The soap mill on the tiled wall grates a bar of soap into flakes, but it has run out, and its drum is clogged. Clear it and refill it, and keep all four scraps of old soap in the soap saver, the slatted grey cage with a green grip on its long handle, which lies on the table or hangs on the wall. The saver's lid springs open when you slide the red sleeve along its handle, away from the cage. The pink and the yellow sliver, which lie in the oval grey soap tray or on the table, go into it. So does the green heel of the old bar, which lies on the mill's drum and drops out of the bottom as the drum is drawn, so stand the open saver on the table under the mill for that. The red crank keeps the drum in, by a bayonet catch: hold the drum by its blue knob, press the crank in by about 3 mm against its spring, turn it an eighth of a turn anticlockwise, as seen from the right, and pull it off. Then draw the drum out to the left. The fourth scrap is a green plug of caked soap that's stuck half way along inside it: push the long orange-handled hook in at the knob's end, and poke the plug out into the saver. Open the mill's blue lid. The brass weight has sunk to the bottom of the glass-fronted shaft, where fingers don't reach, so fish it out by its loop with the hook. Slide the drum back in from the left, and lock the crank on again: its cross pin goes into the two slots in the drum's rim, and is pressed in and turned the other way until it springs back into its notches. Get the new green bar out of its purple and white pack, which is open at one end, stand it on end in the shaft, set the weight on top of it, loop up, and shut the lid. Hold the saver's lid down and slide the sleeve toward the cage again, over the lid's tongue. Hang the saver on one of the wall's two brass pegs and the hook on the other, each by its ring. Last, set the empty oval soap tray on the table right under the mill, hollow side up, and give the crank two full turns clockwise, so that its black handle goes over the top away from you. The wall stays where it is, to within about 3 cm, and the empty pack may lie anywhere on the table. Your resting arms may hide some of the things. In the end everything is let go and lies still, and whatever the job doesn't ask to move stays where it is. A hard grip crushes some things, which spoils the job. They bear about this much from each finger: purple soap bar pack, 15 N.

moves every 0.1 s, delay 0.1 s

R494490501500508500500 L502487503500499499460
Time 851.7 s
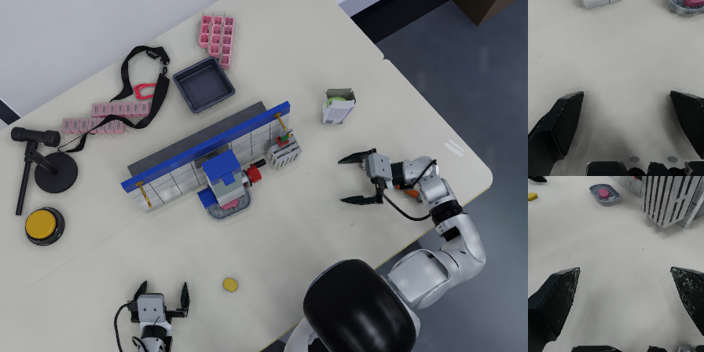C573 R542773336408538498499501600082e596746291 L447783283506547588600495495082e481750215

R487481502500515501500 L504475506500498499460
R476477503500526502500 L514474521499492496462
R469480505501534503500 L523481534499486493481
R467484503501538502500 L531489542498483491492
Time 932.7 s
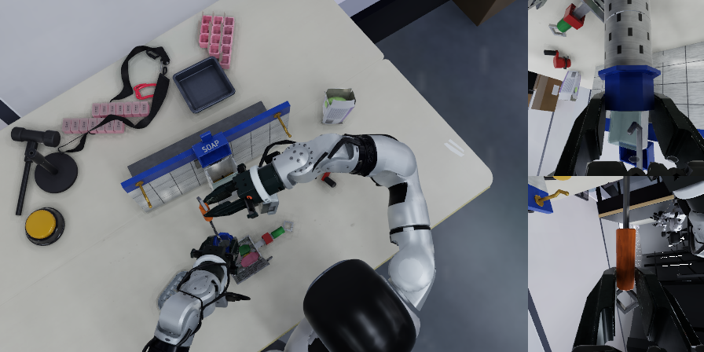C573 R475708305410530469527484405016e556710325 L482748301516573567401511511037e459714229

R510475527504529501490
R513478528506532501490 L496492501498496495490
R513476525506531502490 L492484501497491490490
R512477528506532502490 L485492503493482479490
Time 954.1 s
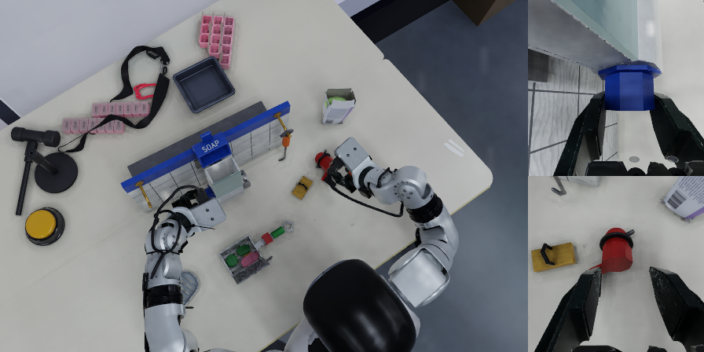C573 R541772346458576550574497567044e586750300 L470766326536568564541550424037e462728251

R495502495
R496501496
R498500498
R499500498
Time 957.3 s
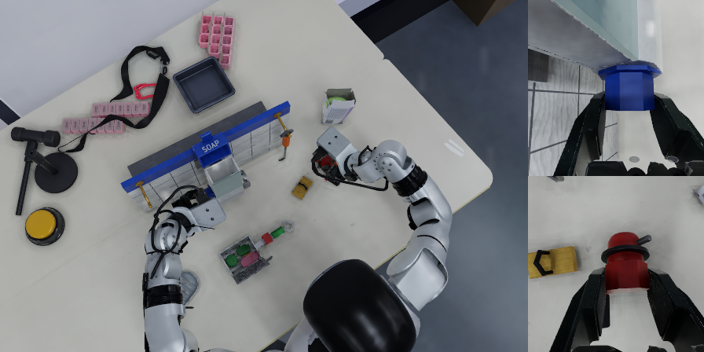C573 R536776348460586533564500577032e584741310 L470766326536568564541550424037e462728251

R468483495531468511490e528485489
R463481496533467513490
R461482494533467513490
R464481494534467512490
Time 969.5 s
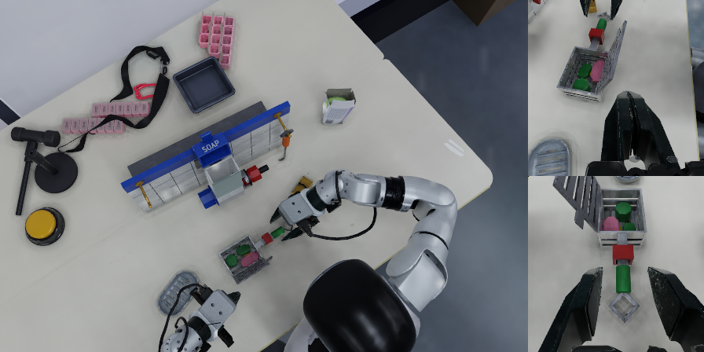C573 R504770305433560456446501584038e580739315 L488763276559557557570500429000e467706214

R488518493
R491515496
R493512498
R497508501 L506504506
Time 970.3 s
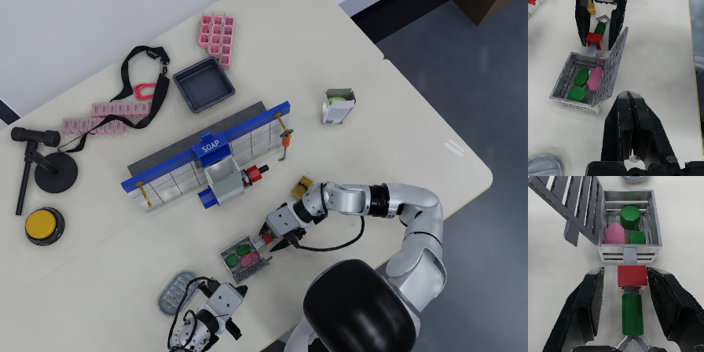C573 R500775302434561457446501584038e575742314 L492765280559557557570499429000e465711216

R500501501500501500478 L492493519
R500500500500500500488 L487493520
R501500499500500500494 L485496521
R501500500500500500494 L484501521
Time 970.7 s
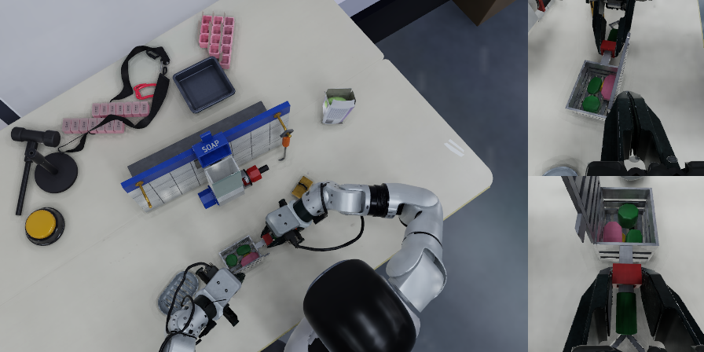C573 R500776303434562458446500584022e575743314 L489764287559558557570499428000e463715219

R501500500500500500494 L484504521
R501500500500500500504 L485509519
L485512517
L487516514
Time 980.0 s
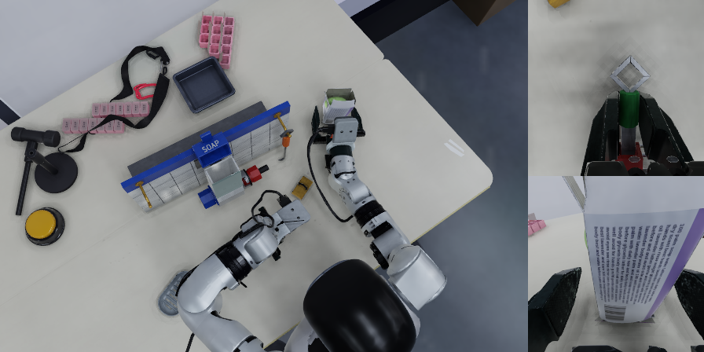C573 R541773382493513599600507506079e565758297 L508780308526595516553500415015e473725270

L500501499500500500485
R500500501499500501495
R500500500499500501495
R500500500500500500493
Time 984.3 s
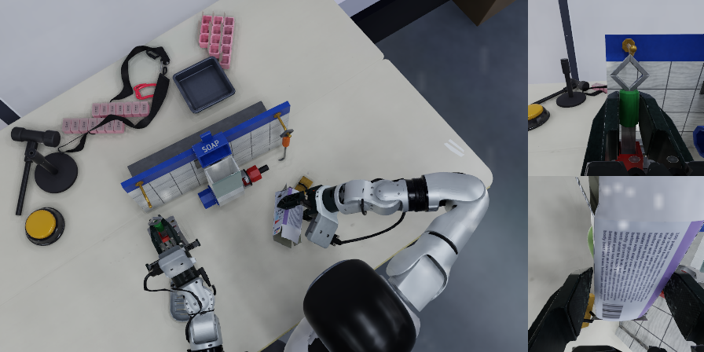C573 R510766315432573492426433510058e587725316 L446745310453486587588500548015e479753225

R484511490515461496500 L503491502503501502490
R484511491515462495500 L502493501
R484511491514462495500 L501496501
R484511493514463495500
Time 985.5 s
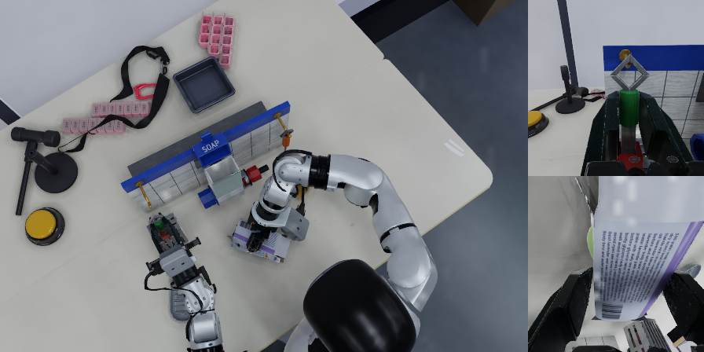C573 R495775303474590465474459413058e546726321 L447742311454483587588500547015e479753226

R496496501
R496495501
R496496501
R497497501
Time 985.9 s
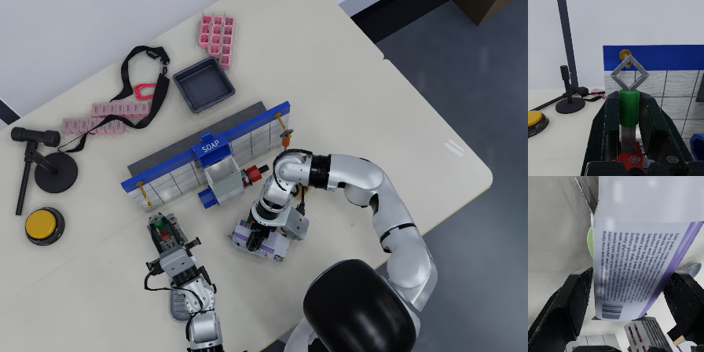C573 R495774304474590465474458413058e546726321 L447743311454483587588500547015e479753226

R498498500
hold
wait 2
R499497498504496507500 L500499501
R498496496509491514500 L499498502
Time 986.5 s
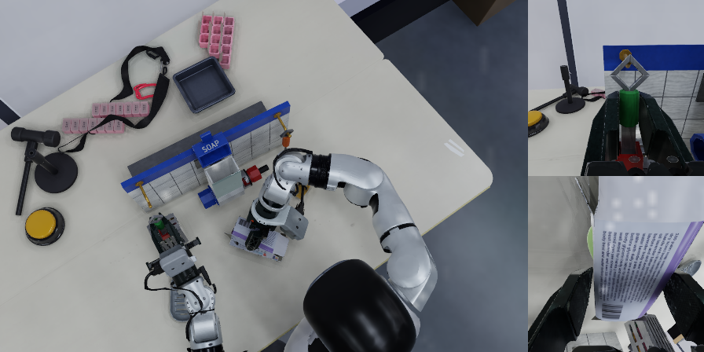C573 R494774304472590465475458413058e546726321 L447742311454483587588500547015e479753226

R498496496513489519500 L499498503
R497495496514489521500 L499498504
R497493497512492522500 L497499507
R497492498510494522500 L495500511499499499490
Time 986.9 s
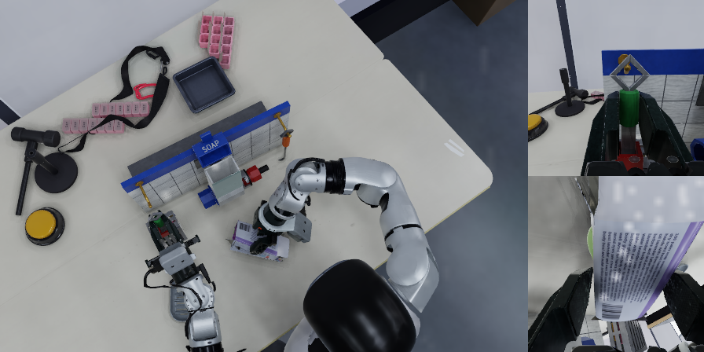C573 R495773302458586472493466406058e554729322 L447741312454482587588501547015e478753227

R498491499507496522500 L493502512
R498490500505498523500 L492504512
R499490501504499523500 L493507511
R498489500504499524500 L494508511
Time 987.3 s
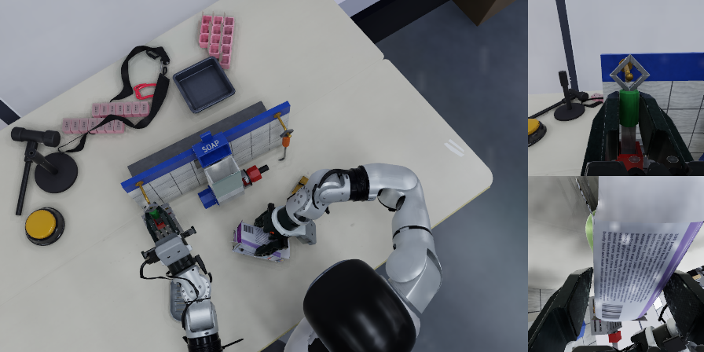C573 R495771301440576475504471404058e564733321 L444741316453483587588501548015e477753231

R497491500503499517500 L496508508
R497494500503499509500 L498508505
R491497501502500503500 L500505502
R487502501501500499500 L500502501
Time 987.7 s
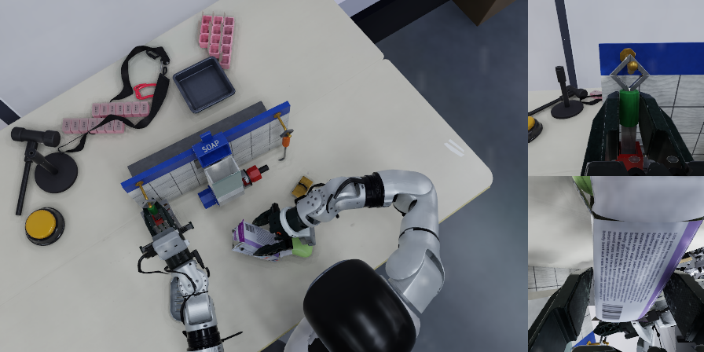C573 R494768301427564476510475404058e570735320 L443743318453484587588500548015e477753234

R484504503e481496504
R485507504500501496500e481494504
R485507503499502496500
R484506501499501496500
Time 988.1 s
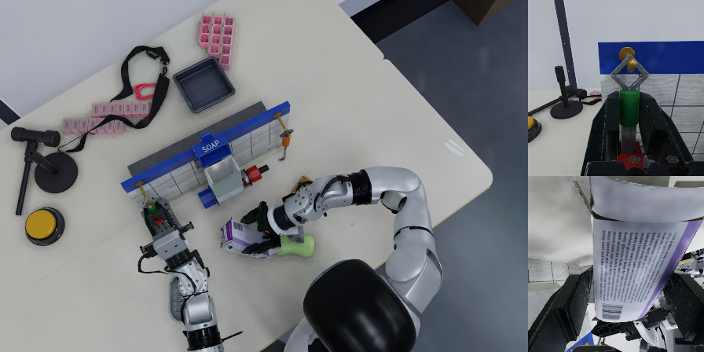C573 R487767302428565477510476403058e563734321 L443744319453484587588500548015e477754234

R491506502500501497500
R498506502
R502505501
R502504500
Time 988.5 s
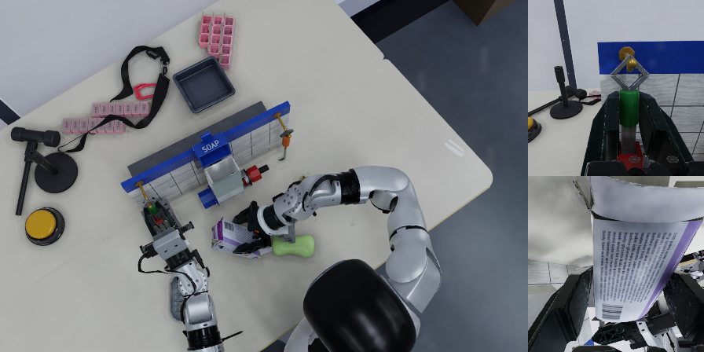C573 R484768303429566477509476403058e559734321 L443744319453484587588500548015e477754234

R502504500
R502504500
R502503500
R501502500
hold
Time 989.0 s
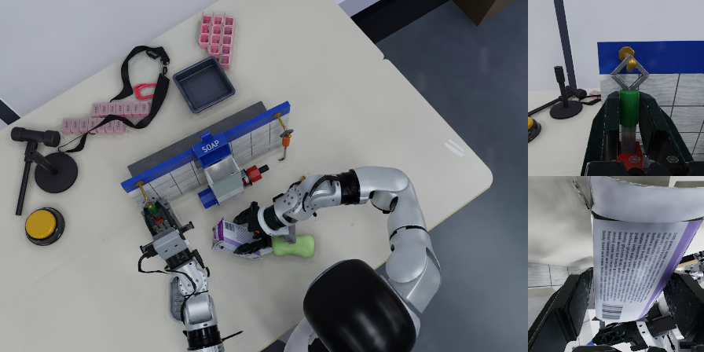C573 R484769303429567477508476403058e559734321 L443744319453484587588500548015e477754234

hold
hold
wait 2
R500487501499501500500 L500500500500500500529
R500473502499502499500 L500500500500500500529
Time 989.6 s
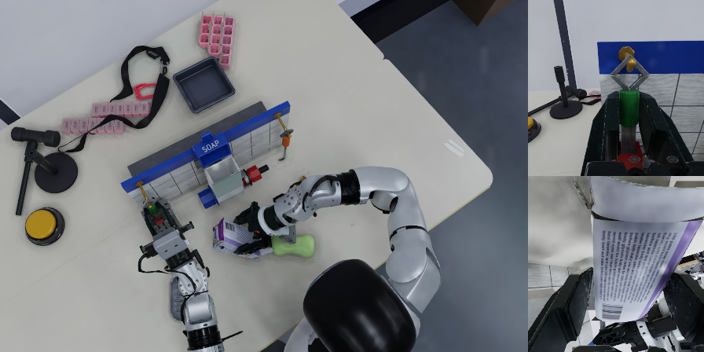C573 R484769303430567478508476403058e560734321 L443744319453484587588500547017e477754234

R519475510495512493500 L500500500500500500523
R539488518492522486500 L500501500500500500506
R553499521490528482500 L508504486
R554500519489529482500 L516507472
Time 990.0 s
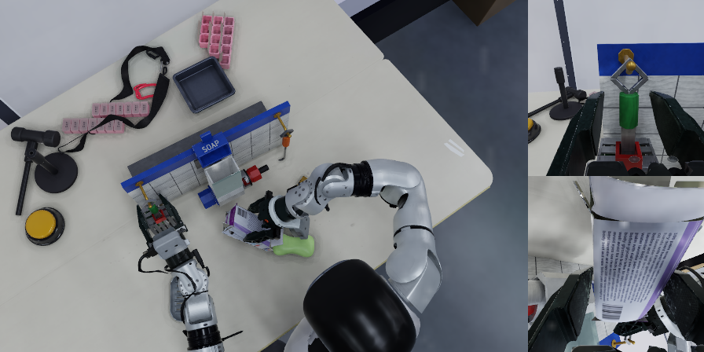C573 R496764310437577491481473406058e567729322 L444744318453484587588500548043e478753231

R553500518489530483500 L527507471494509504526
R554501521489531483500 L533507479489518508526
R553503518490532484500 L535509490485524510515
R554505519491534484500 L533512495483526509500
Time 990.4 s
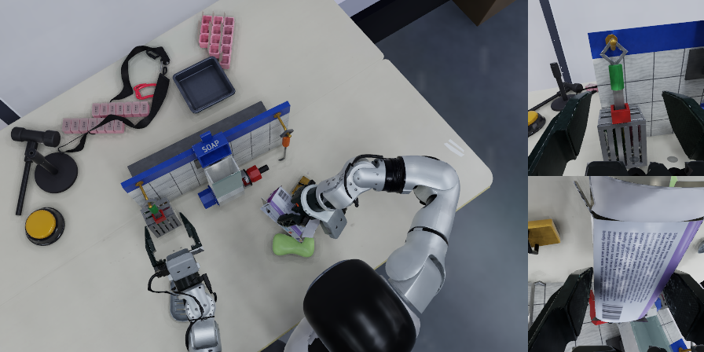C573 R516766319455589504441473424058e581722320 L453748309469491595594514532068e477750221

R554507516492535484500 L531515498482526509500
R555508516494536484500 L530517497481525508500
R556511516496537484500 L530518497480525508500
R555512514498538485500 L529517496480525508500
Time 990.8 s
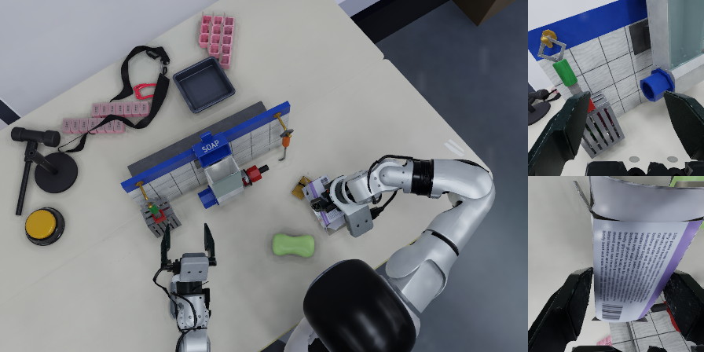C573 R537769325478597513411485458058e591713314 L464752309501511599595530496069e471742217

R556513514499539485500 L528518495480525509500
R558515513500539485500 L528518495480525509500
R553518512500535486500 L527518494480525509500
R547522510500531487500 L527519493480524510500
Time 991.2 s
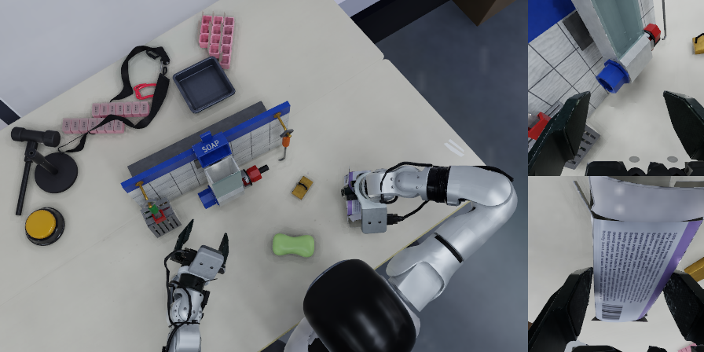C573 R556774329503599517400503500058e595708310 L475756308530534589584536459069e466735221

R530522507500520492500 L526521492479524510500
R517522504501511495500 L525521492479524510500
R508513503501504498500 L524521492478524510500
R507506504502502498500 L522522491478523511500
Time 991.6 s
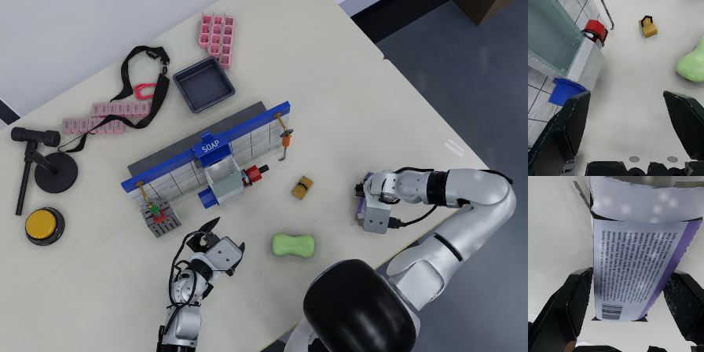C573 R561781329510599514402507516058e595710310 L486761307549556566560533427069e462732229

R508502502501501497500e503503498 L522522491478523511500
R508502502501501497500e503503498 L522522491479523511500
R507501501500501497500 L521521491479522511500
R507501501 L521520491479523512500
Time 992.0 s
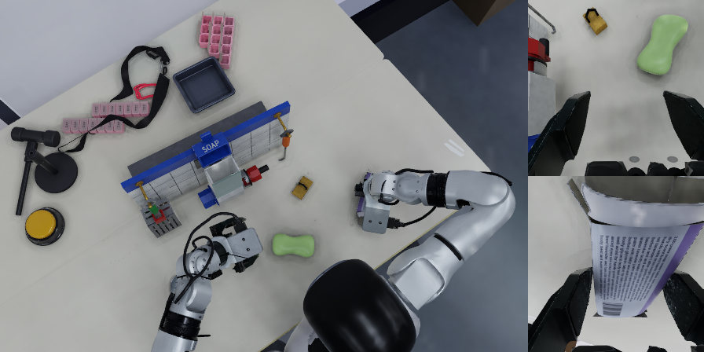C573 R562781330510598515402507517058e596711310 L495766305556573538533523408069e461731241

R507502501 L519519491479522512500
R506502500 L520519492479523512500
R505502500 L510513494485513508500
R505501500 L500507497492504504500
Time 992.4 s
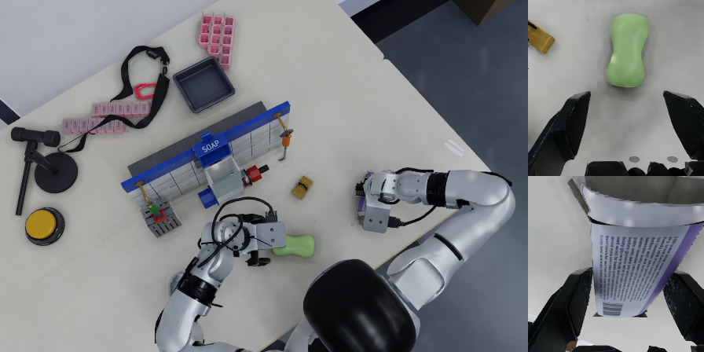C573 R562781330510598515402508517058e596711310 L505772302550586500498501400069e464729256

R505501499 L495503499497498501500
R504502499 L497500502
R503502499 L498499502
R503501499 L498499502
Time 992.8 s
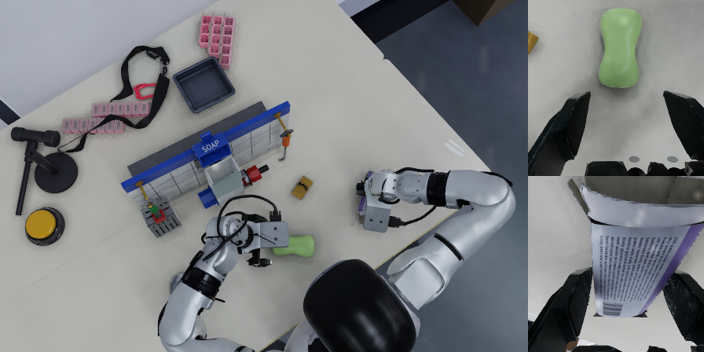C573 R562781331511598515402508517058e596711310 L504773301549587499499499400069e465729258

R503501499 L499498502
R502501498 L500498502
R502501499 L500498502
R502501499
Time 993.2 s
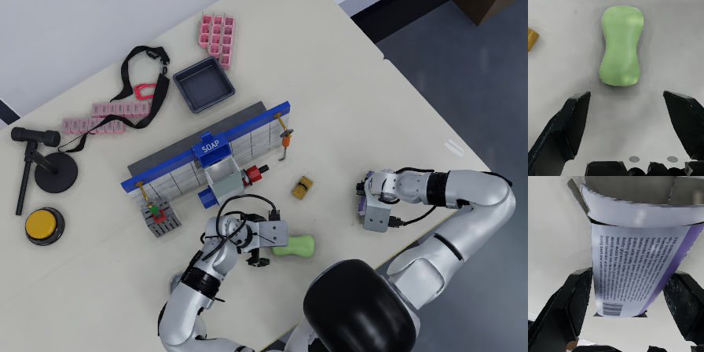C573 R563781331511598515402509517058e596711310 L504773302549587499500499400069e465729258

R502501498
R502501499
R502501498
R502501498
R502501498500501499519 L506510502500504500500
R502501499500501500519 L512519504500508500500
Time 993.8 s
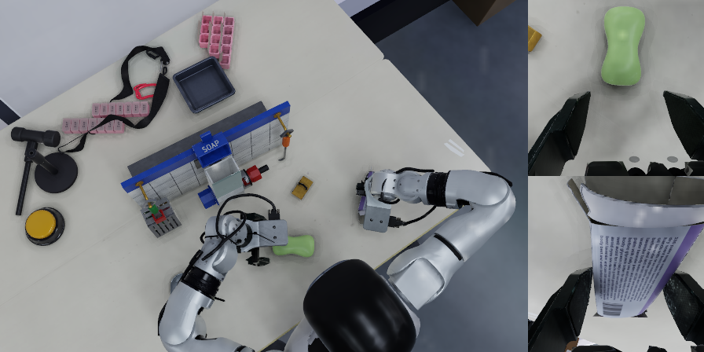C573 R564782330514598514402511518065e596711310 L504773302550587499500499400069e466730259

R497499502501500502511 L514526503500508500500
R496498503 L511527500500504501500
R497498502 L507522498
R497499501 L506517498
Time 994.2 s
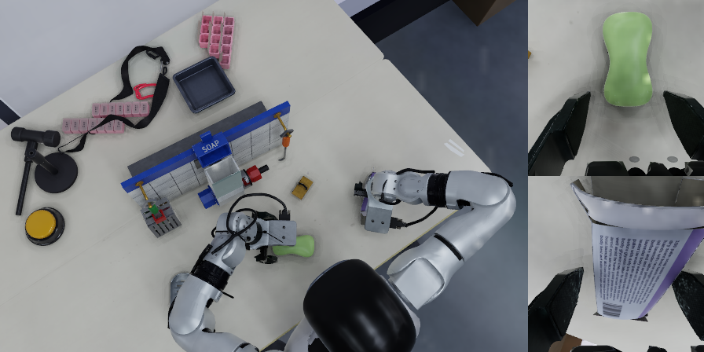C573 R564782330513598515402510518075e596710310 L510781303550587496492500400069e469733261

R499485502 L503510498
R501470502 L502506498
R497461501497501502495 L500504497
R490461500494502504495 L500503497
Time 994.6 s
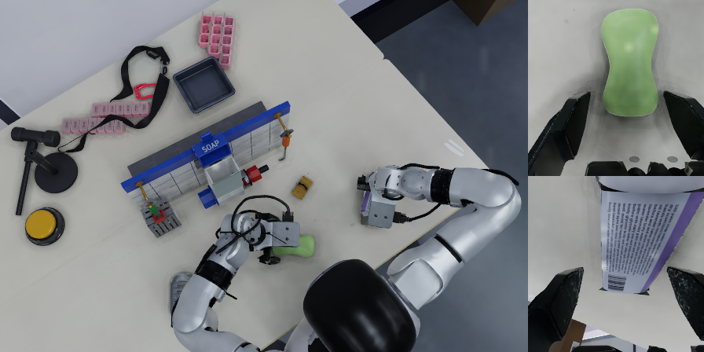C573 R565773333514597518402511519074e595707309 L510782303549587496493500400069e470734262

R473467508486509510493 L500503497499500500460
R461471516479515515493 L500503497499500500460
R453484516473521520493 L500502498499500500460
R459492513471524519493 L500502499499500500460
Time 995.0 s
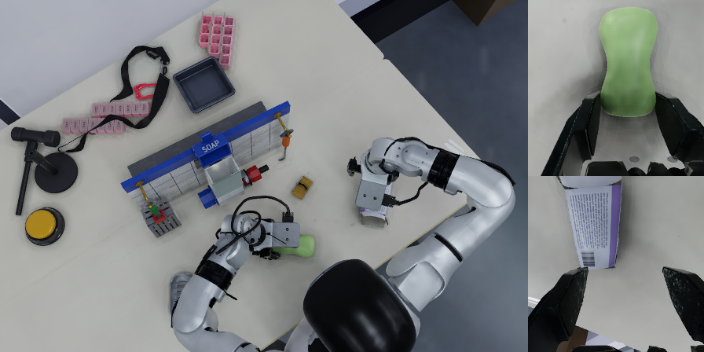C573 R553764336501600500404501528066e593710312 L510783303550587496493500400047e470734262

R463507504469525519493 L500502499499500500460
R465515500469525520493 L500502499499500500460
R467519498470526520493e483520507
R464518497470525522493e482521505
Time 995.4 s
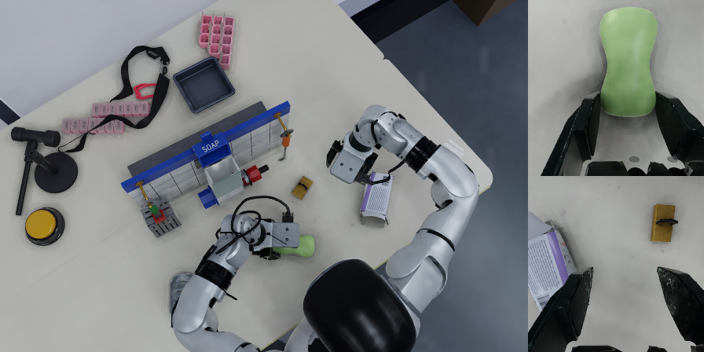C573 R538768337469589465419495559055e584725318 L510783303550587496492500400047e470734262

R463517498470525522493
R461519497470525524493
R476510500481517515493
R489501503492509508495
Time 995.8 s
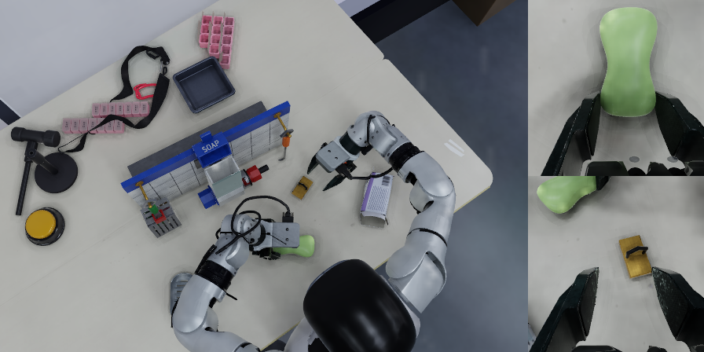C573 R527775336442566452437501578046e578732319 L510783303550587496492500400047e470734262

R497495504499502503500
R497496501
R496496500
R496495500
